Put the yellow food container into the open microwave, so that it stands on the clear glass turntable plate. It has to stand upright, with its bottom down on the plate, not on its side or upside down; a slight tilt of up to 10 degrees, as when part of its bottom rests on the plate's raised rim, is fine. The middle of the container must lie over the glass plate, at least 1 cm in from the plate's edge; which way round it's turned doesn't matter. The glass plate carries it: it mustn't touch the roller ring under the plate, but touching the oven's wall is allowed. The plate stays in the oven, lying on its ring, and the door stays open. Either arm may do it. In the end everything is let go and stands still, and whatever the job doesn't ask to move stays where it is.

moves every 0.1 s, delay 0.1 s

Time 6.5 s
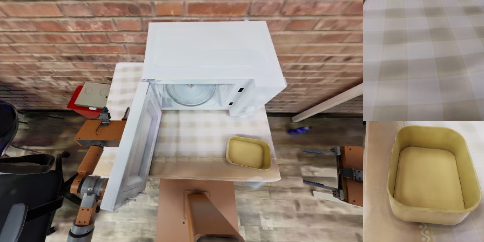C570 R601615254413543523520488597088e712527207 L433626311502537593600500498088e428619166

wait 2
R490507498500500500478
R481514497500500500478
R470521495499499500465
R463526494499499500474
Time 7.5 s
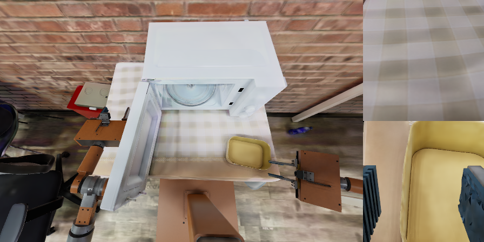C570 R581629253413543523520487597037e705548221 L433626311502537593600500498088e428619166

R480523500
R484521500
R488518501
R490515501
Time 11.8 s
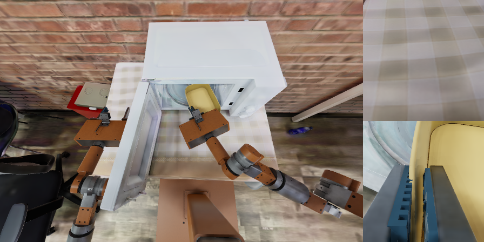C570 R509629315468546583591488541004e606611231 L433626311502537593600500498088e428619166

R486500547
R485498547499500499497
R488503541
R489504538
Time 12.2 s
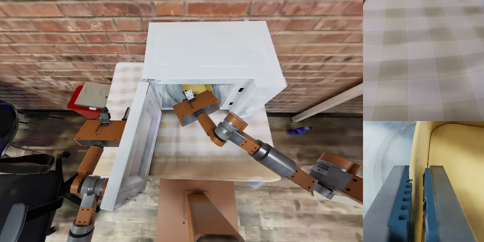C570 R504630333469548582591488541004e599604242 L433626311502537593600500498088e428619166

R494509521
R498511506
R499507501
hold
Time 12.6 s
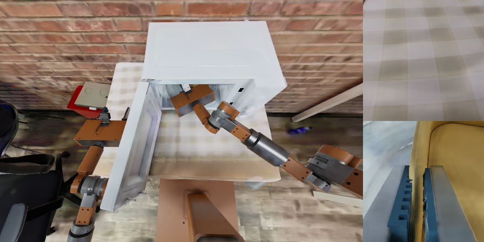C570 R501632344469546583590487541004e594599247 L433626311502537593600500498088e428619166

hold
hold
R500500500499500500531
R500500500499500500531
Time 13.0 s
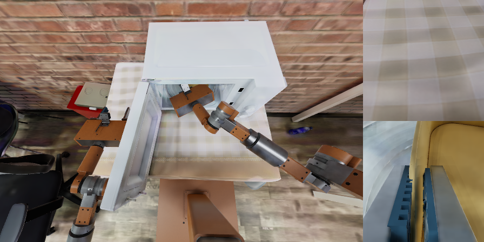C570 R500632344469547583590488541008e594599247 L433626311502537593600500498088e428619166

R500500500500500500522
R500500500500500500509
hold
hold
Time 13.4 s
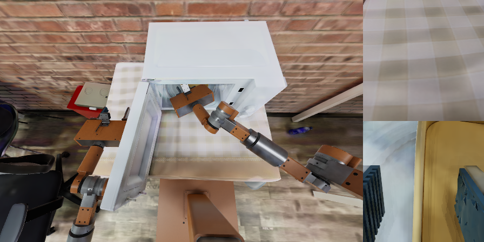C570 R500633343469548582591489541033e594599247 L433626311502537593600500498088e428619166

hold
R503494493
R507489485
R509485480
R511483477
R513485473
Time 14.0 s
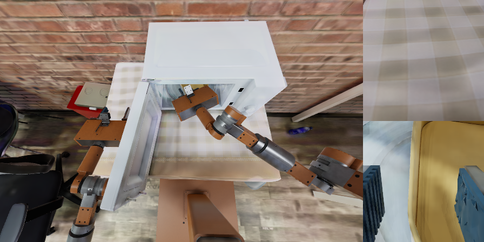C570 R503629338469548582591488540033e597601245 L433626311502537593600500498088e428619166

R514487470
R514490465500500500531
R514493461500500500531
R511496467500499500540
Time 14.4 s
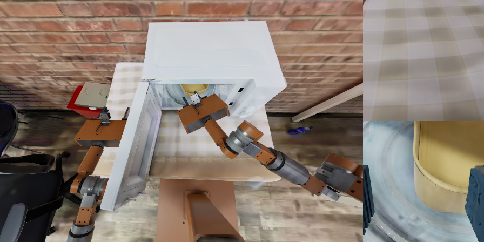C570 R510622322469548582591489540050e605606240 L433626311502537593600500498088e428619166

R508497476500499500532
R504498488500500500520
R500500497500500500508
hold
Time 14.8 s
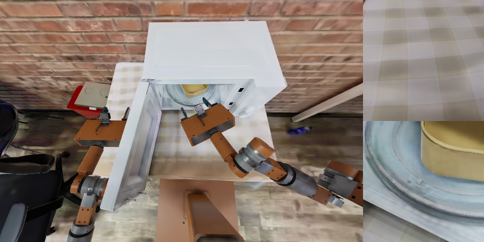C570 R512621314469548582590488541088e608609236 L433626311502537593600500498088e428619166

hold
hold
hold
hold
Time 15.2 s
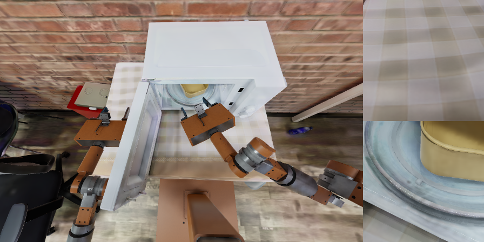C570 R512621314469548582590488541088e608609236 L433626311502537593600500498088e428619166

hold
hold
hold
hold
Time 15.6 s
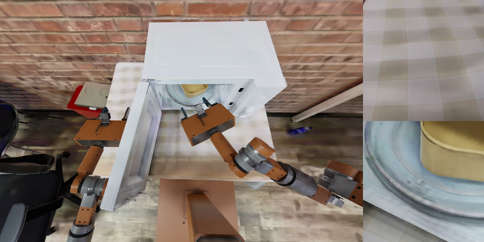C570 R512621314469548582590488541088e608609236 L433626311502537593600500498088e428619166

hold
hold
hold
hold
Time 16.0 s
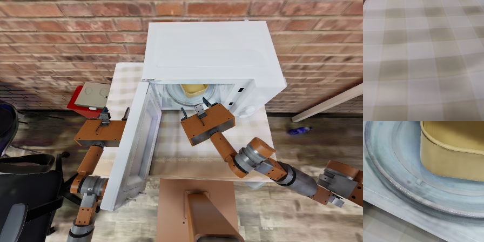C570 R512621314469548582590488541088e608609236 L433626311502537593600500498088e428619166

done
